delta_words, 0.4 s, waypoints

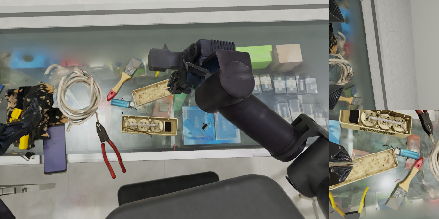R 24 801 254, -32 95 -2, -4 0 100, 6. L -349 631 181, 9 56 82, 99 3 -14, 103. Camera 867, 0 97 22, 100 0 0

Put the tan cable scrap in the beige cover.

R left 11 down 14 away 16 ccw 8 close 6
